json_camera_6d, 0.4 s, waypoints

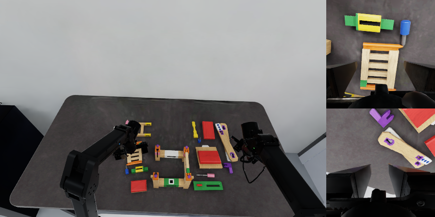R 377 207 797, 22 38 90, -68 -60 42, 29. L -156 249 896, 2 62 79, -97 20 -13, 87. Camera 886, 2 -66 -75
{"right": {"position": [0.377, 0.207, 0.797], "rotation": [-0.702, 0.702, -0.120, -0.677, -0.605, 0.420], "gripper": 0.029}, "left": {"position": [-0.156, 0.249, 0.896], "rotation": [0.240, 0.762, -0.602, -0.971, 0.201, -0.132], "gripper": 0.087}}

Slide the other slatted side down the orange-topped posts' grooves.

{"right": {"position": [0.377, 0.207, 0.797], "rotation": [-0.702, 0.702, -0.119, -0.677, -0.605, 0.419], "gripper": 0.029}, "left": {"position": [-0.153, 0.261, 0.899], "rotation": [0.193, 0.747, -0.636, -0.981, 0.138, -0.136], "gripper": 0.088}}
